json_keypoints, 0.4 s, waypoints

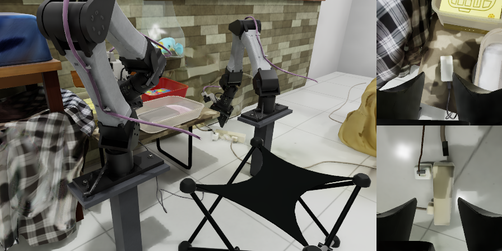R 321 -450 94, 31 19 -93, 44 -90 -3, 69. L 205 203 343, 80 23 -55, 21 -97 -9, 46. Camera -537 582 655, 67 -62 -40, -67 -74 1
{"right": {"points": [283.3, -471.8, 205.4, 301.6, -409.4, 95.1, 340.5, -489.7, 92.2]}, "left": {"points": [108.1, 176.4, 408.6, 211.6, 171.5, 339.7, 197.8, 235.5, 345.7]}}

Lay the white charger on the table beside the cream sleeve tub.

{"right": {"points": [268.9, -467.0, 238.8, 289.2, -405.2, 128.5, 328.0, -485.9, 126.8]}, "left": {"points": [103.1, 171.0, 441.7, 210.9, 160.8, 380.5, 196.5, 225.3, 379.9]}}
